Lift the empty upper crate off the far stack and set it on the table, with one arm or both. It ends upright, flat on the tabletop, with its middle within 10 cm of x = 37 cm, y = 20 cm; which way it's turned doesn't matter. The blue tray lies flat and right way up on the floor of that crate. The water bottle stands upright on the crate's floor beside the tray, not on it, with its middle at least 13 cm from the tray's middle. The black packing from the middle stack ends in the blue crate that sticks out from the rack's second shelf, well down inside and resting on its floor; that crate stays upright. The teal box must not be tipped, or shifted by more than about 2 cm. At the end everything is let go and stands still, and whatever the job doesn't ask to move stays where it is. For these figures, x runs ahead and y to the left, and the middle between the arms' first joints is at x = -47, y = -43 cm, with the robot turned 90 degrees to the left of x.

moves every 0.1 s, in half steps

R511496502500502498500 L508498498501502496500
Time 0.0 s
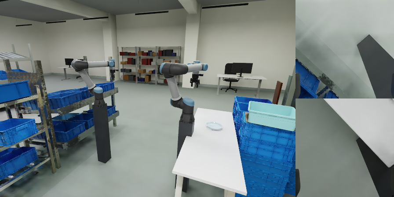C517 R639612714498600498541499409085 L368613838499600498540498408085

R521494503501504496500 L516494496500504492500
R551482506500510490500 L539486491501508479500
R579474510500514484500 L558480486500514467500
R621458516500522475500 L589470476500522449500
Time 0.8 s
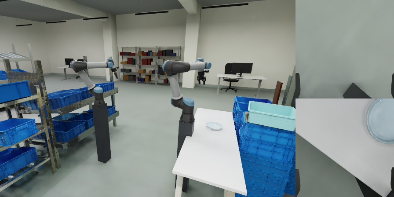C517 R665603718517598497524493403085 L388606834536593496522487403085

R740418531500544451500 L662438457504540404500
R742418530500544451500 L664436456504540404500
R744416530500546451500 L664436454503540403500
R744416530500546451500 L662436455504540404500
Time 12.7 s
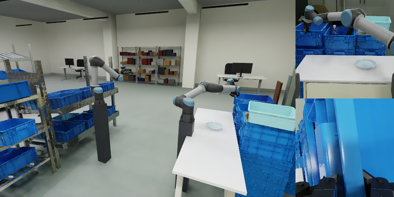C517 R810665786547587513579465451010 L443584819593512464464500407085

R502492501
hold
R500506500
R500508500
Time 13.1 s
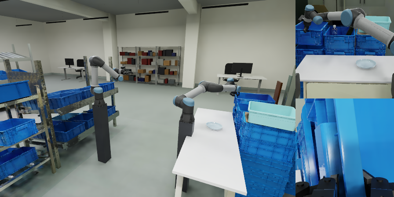C517 R810664787548587513579464450010 L443584819593512464464500407085

R498508500
R498508500
R498508500
R498508500
R498508499
R500508498
R492508502
R485508506
R465508517500498502490
R447504527
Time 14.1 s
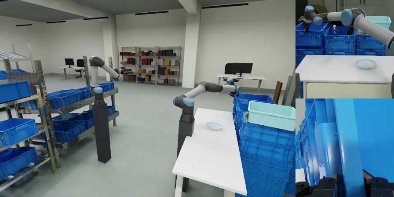C517 R809666787547587513580465451010 L443584819593512464464500407085

R418498542500498502490
R394496554499496502490
R364496568
R342496577
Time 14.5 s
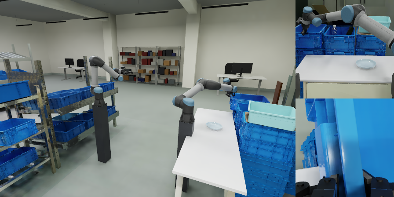C517 R797667794545588513581466452010 L443584819593512464464500407085

R321494586
R308494590
R296494594
R289494596
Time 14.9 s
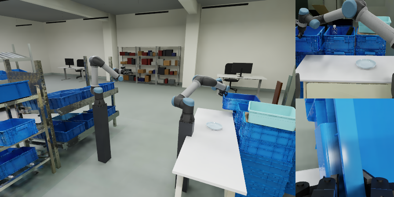C517 R774668805545588513581466453010 L443584819593512464464500407085

R285494597
R283494598
R281494598
R281494598
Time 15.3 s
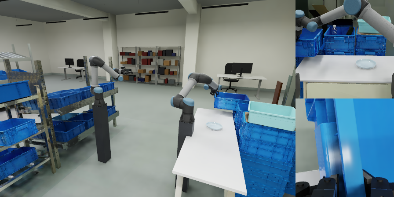C517 R748669817545588513581466453010 L443584819593512464464500407085

R283494589
R287496582
R301504552
R313510525
